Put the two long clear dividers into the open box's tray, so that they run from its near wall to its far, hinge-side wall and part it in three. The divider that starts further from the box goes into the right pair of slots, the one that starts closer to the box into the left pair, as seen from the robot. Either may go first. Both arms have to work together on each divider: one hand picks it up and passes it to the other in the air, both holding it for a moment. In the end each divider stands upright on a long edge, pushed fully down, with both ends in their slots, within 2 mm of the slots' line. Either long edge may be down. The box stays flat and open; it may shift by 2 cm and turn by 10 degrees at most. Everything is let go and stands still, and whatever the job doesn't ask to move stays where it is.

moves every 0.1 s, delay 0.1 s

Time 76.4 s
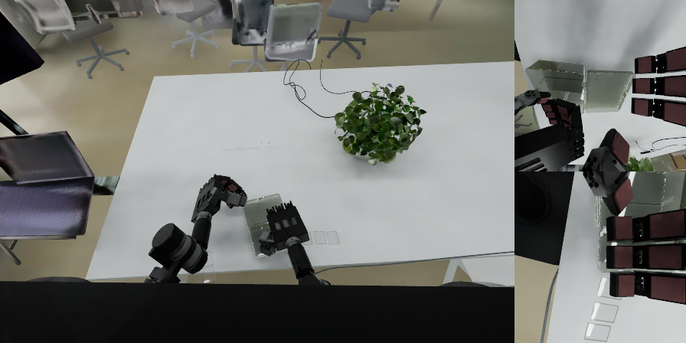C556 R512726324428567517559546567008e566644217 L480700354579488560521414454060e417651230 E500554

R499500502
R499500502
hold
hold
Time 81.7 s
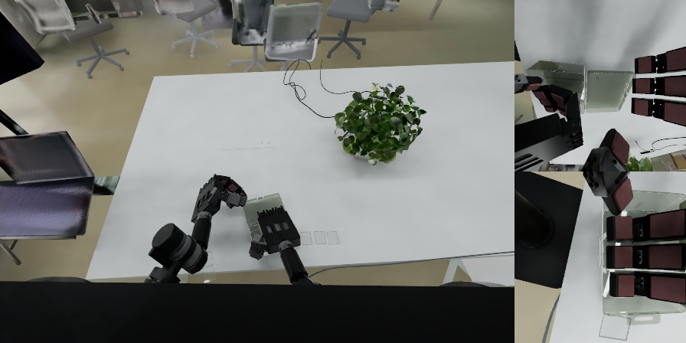C556 R500726320418555515550558565008e569646220 L480700354579488560521414454060e417651230 E500554

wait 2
R500500501
R501500501
R502500501
R502500501
R502500501
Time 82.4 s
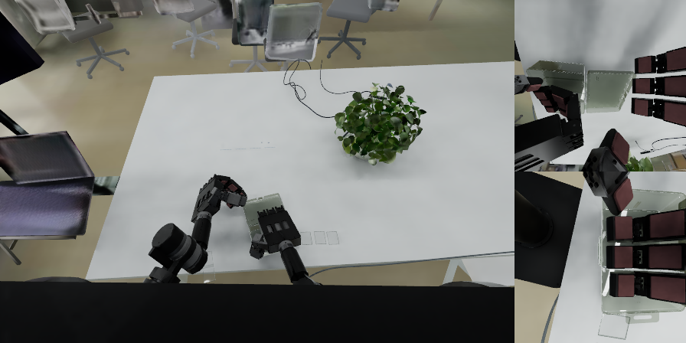C556 R500726321418555515550558565008e569646220 L480700354579488560521414454060e417651230 E500554

R502500502
R502500502
R502500502
hold
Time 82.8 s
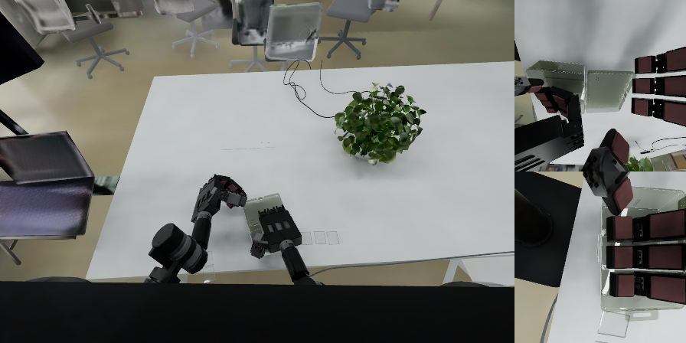C556 R501726321418555515550558565008e569646220 L480700354579488560521414454060e417651230 E500554

hold
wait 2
R500494500
R500488500
R499493499
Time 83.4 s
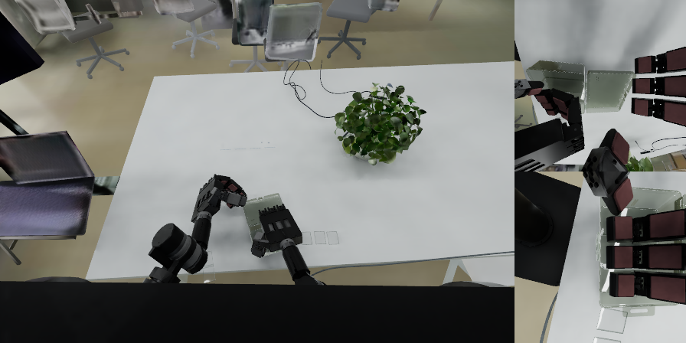C556 R501724321418555515550557565008e569646219 L480700354579488560521414454060e417651230 E500554

R505498501500500498500
R511499504501500496500
R511499504501500496500
R509500503501500496500
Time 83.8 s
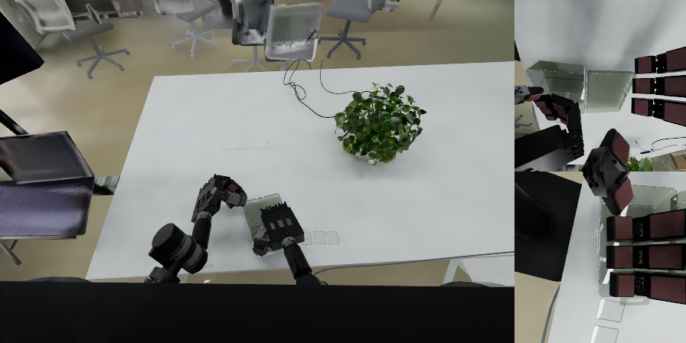C556 R504723322420558515552555565008e567645217 L480700354579488560521414454060e417651230 E500554

R508500502501501496500
R508501502501500496500
R507501502501500498500
R507501503501500498500
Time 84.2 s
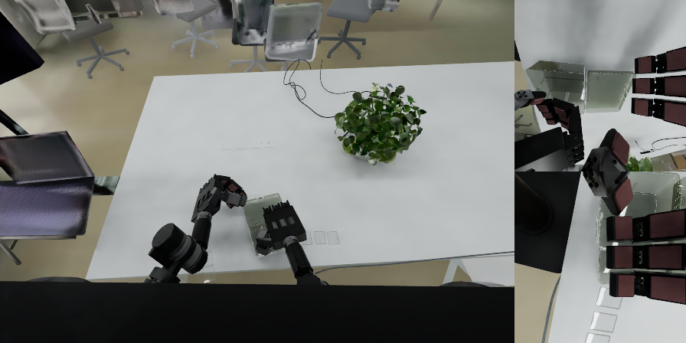C556 R508723323424563516555551566008e566644217 L480700354579488560521414454060e417651230 E500554

R506501502501500497500
R506500502
R505500502500500498500
R505501502501500497500
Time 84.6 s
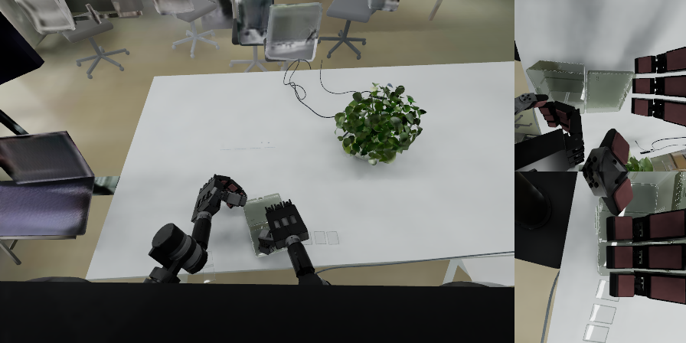C556 R511723324426565517557548567008e567644216 L480700354579488560521414454060e417651230 E500554

R503501501
R503501500
R502502500
R500503500
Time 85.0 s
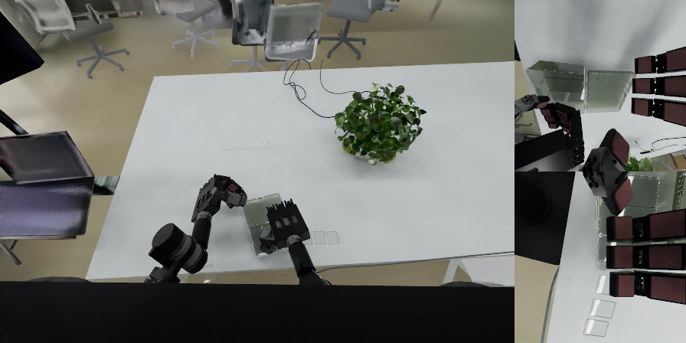C556 R512724325427566517558546567008e567644216 L480700354579488560521414454060e417651230 E500554

R500503500
R500503500
R500502500
R500502500
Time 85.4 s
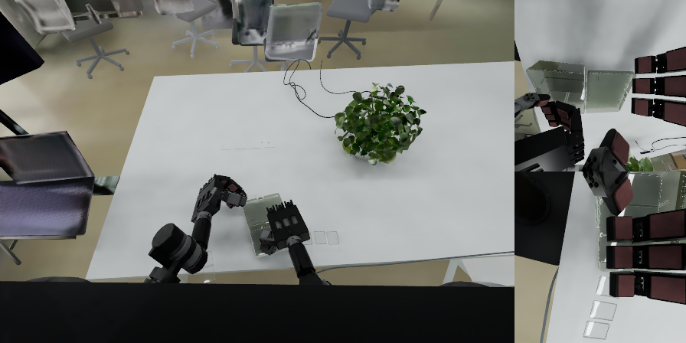C556 R512725325427566517558546567008e568645217 L480700354579488560521414454060e417651230 E500554

R500503500
R500503500
R500502500
R500502500
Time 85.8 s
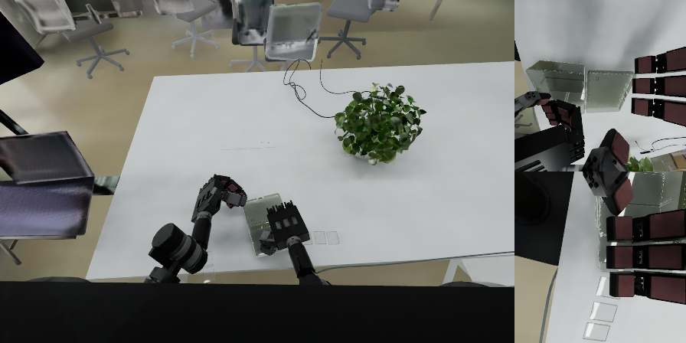C556 R512726325427566517558546567008e568645218 L480700354579488560521414454060e417651230 E500554

R500502500e505504505
Re505504504
R499501499
R500501498
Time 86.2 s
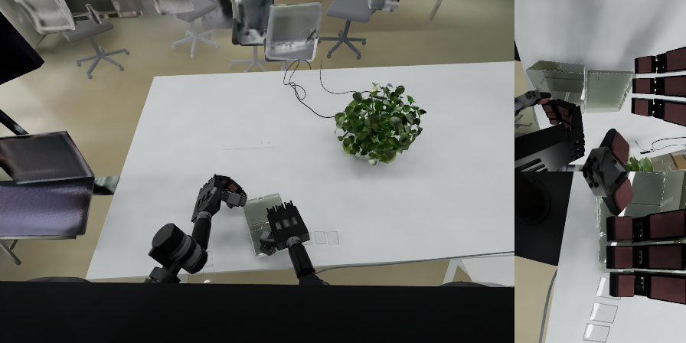C556 R512726325427566517558546567008e570646219 L480700354579488560521414454060e417651230 E500554

R500500498
hold
hold
hold
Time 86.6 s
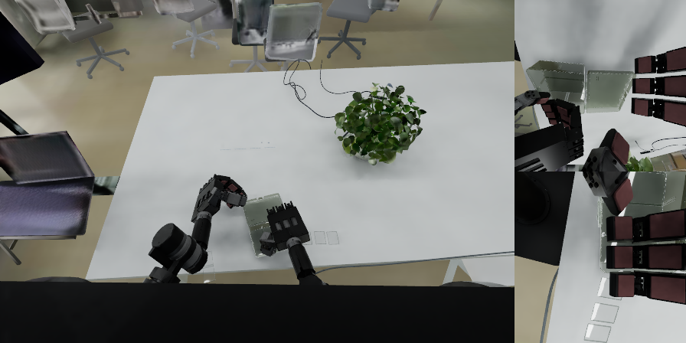C556 R512726324427566517558546567008e570646218 L480700354579488560521414454060e417651230 E500554

hold
R500501499499500499500
R500502499498500499500
R499501499
R500501498
R500501498
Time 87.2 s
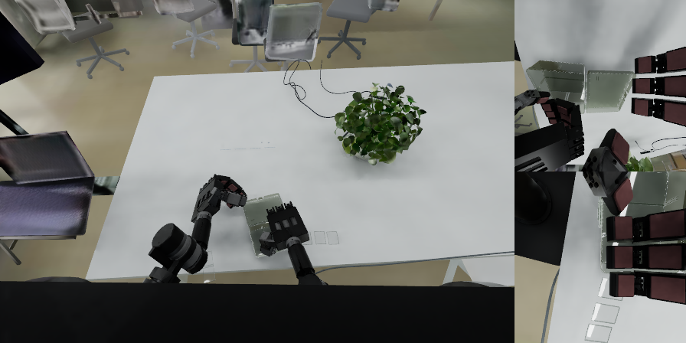C556 R512727324428567516558547566008e569646218 L480700354579488560521414454060e417651230 E500554

R500500498
hold
hold
hold
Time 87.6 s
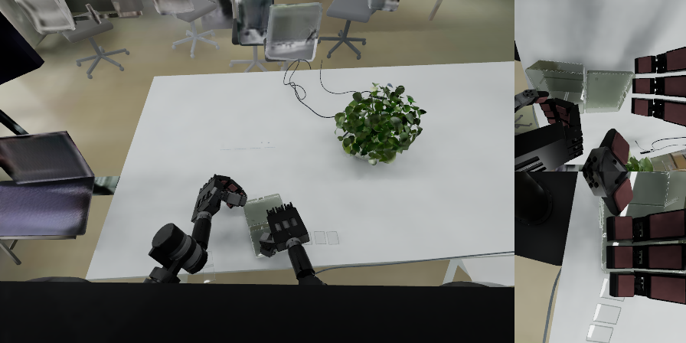C556 R512727323428567516558547566008e568646218 L480700354579488560521414454060e417651230 E500554

hold
hold
R499500499500501499500
R498500499
R499500499
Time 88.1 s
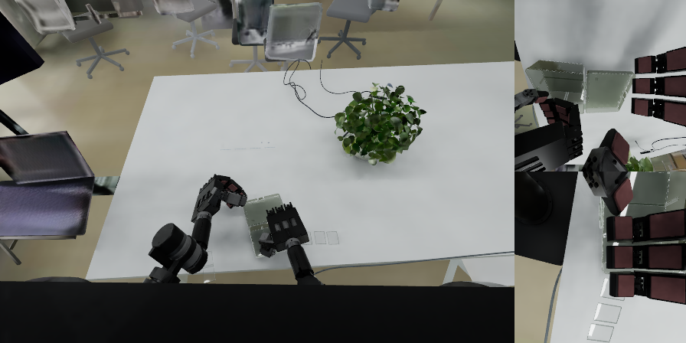C556 R512727323428568517559546566008e568645217 L480700354579488560521414454060e417651230 E500554

R500500498
hold
R500500499
hold
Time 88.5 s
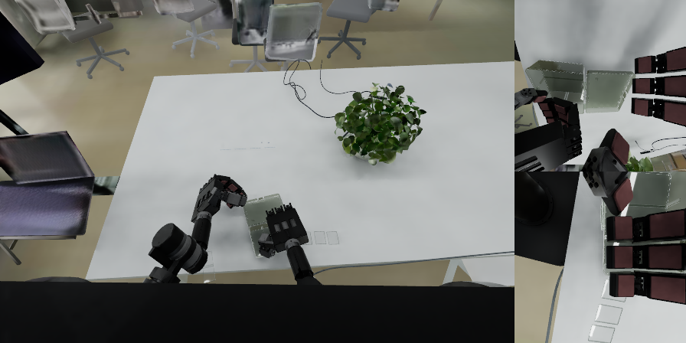C556 R512727322428568517559547566008e567645217 L480700354579488560521414454060e417651230 E500554

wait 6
R500495500500499501500
R499489500
R494492499499499503500
R488496498499499505500
R489498498499500505500
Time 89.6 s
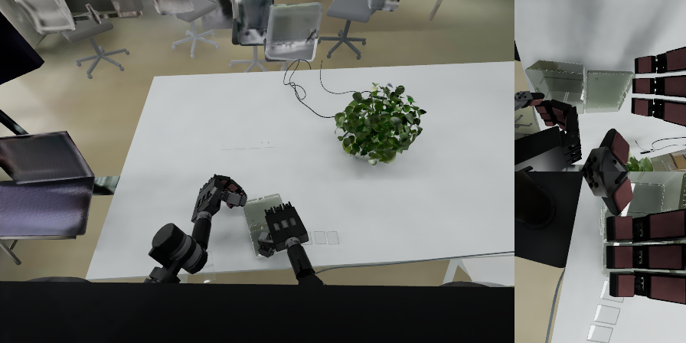C556 R510723322426565515557549566008e567644215 L480700354579488560521414454060e417651230 E500554

R490499498499500504500
R491499499500500504500
R492499499499500504500
R493500499499500503500
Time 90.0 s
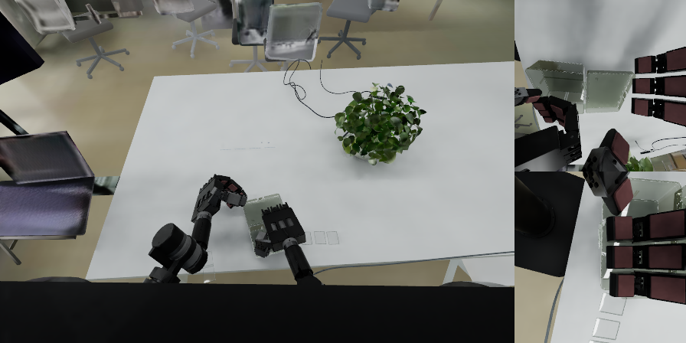C556 R505723321421560515553554566008e568645216 L480700354579488560521414454060e417651230 E500554

R492499499500500503500
R494499499500499503500
R495500499499500503500
R495500499
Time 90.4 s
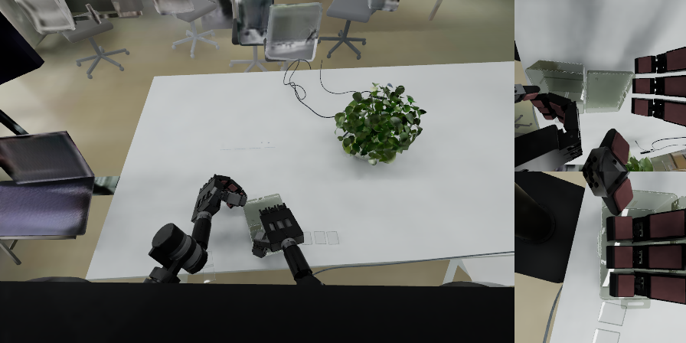C556 R502723321418556514550557565008e569646217 L480700354579488560521414454060e417651230 E500554

R496500500500500502500
R498502500e506504504
R500504500
R500503500
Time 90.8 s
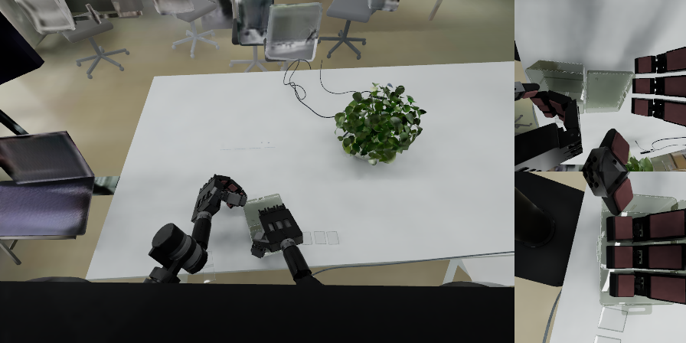C556 R501723320417554514549558565008e570647218 L480700354579488560521414454060e417651230 E500554

R500503500
R500503500
R500503500
R500503500
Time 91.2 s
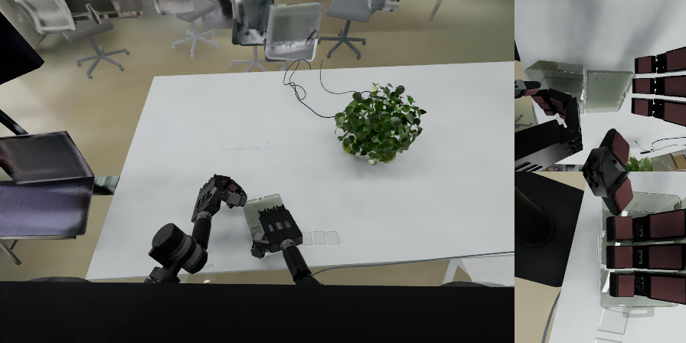C556 R501724320417554514549558565008e571647219 L480700354579488560521414454060e417651230 E500554

R500502501
R500502501
R500503500
R500503500
